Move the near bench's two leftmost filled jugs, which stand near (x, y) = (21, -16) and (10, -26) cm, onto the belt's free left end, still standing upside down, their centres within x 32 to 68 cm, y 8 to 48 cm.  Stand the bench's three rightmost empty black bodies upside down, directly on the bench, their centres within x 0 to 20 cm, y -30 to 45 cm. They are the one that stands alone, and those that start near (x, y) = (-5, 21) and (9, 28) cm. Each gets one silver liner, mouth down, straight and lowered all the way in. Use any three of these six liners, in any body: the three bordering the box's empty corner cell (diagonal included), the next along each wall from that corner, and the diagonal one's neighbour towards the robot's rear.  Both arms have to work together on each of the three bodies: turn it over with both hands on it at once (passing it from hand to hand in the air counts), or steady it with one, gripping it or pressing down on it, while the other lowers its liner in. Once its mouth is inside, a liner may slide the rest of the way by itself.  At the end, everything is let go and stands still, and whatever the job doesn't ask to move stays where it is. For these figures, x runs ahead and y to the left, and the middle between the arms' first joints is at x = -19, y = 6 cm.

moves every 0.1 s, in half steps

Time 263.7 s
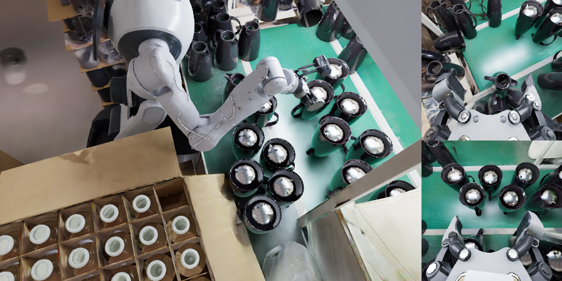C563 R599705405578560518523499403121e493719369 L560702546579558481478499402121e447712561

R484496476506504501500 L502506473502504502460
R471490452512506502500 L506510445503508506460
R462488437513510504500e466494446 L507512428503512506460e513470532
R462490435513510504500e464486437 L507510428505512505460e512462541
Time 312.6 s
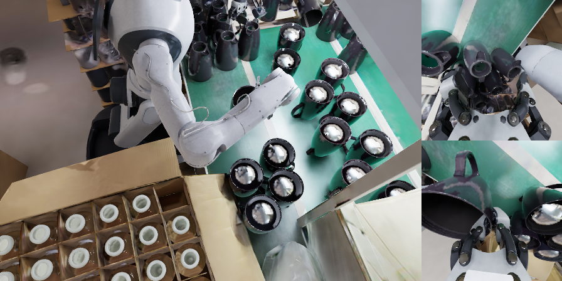C563 R546729394490598518570520432005e493667332 L526723508488595470439469427103e476655580

R497552466467484483495 L478534530532512485500
R493536483483490492495 L484520517519508491500e500480500
R493536491491494497495e504488501 L486520514515506494500e500480498
R499540490491496497495e504486501 L491526522519506491500
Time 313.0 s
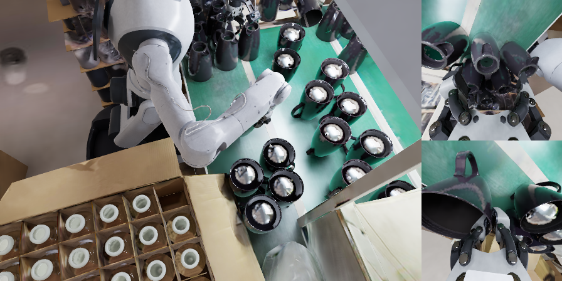C563 R546737390495600505575507434005e493666332 L524729513494599486433485427103e475653580

R496540486490496498495 L487528518519508491500
R499526496493498497495 L491516509511506494500
R498524498 L493516505508504497500
R496524501 L497518505506502497500e506486497
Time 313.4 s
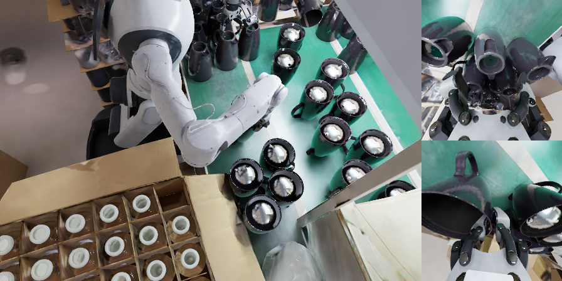C563 R546742389497600502576503435005e494666332 L522733516497600494430494429103e476652580

R496522499e504490501 L494520503506502497500e505484495
R498518498e505486503 L497514505
R501512496 L496510503
R504512497 L498510502504500497500
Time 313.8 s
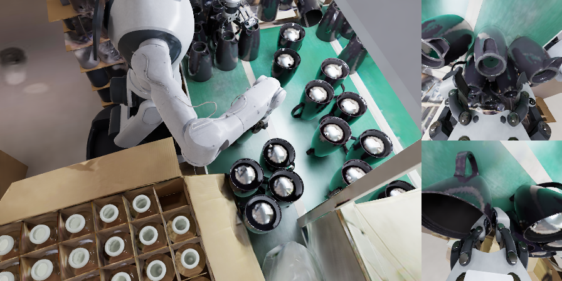C563 R546746389497600502576504436005e494665333 L522735517499600497430497429103e477651579

R502512498 L498510502
R500514498 L496512501502502500500
R498514498 L496510503e505486495
R500508498e504488501 L496506501e505484495
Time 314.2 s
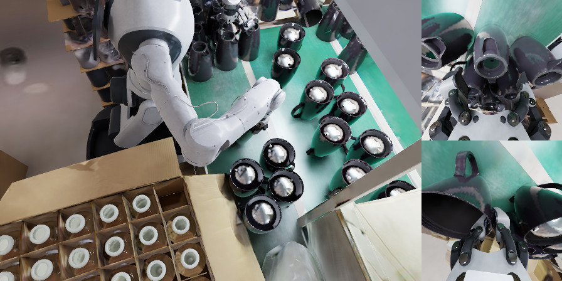C563 R546748389497600502576503436005e495665333 L521738517499600498429498429103e477650579

R500504498e504488501
R504498497
hold
hold
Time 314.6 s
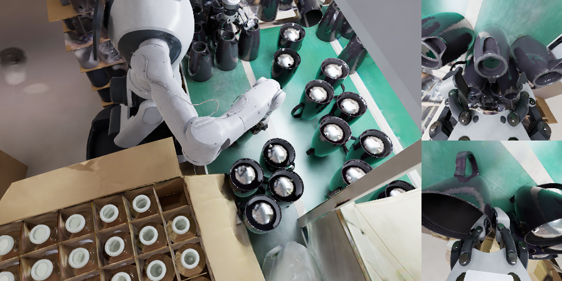C563 R546748389497600501576503435005e495663333 L521738517499600499429499429103e477649579

hold
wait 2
R500502500500498500525
R500500500500498500525
R500500500500500500520
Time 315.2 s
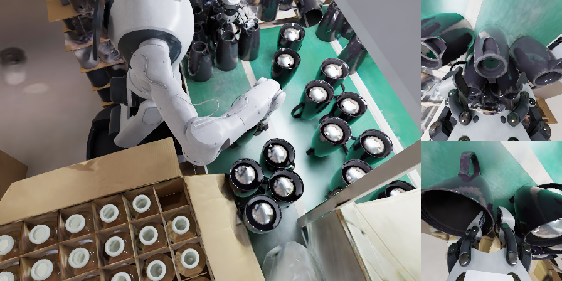C563 R546748389497600501577503436027e495663333 L521738517499600499429499429103e477649579

hold
hold
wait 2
R500496500 L500504500
R500490500 L500508500
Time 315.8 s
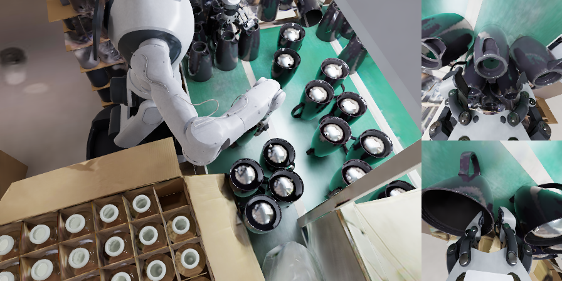C563 R546748389497600501576503436029e495663333 L521738517500600498429499430103e477649579

R500488500 L500512500
R500486500 L500514502
R500486500 L500514502
R500486502e500482500 L500514502e509492495
